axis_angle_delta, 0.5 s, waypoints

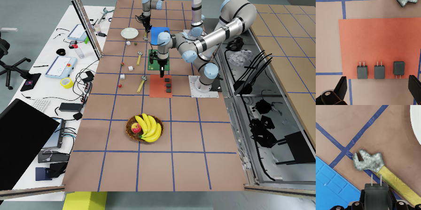R 550 -337 81, 0 0 -100, 69 -72 0, 35. L 394 393 201, 0 0 -100, 1 -100 0, 89. Camera 438 1133 1019, -2 -48 -88, -100 -1 3

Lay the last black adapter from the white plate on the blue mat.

right position: -18.8 1.7 -0.8; rotation: 0.00 0.00 -1.00 38.7; gripper: 2.2
left position: 0.0 0.0 0.0; rotation: 0.89 0.45 -0.05 0.1; gripper: 8.8
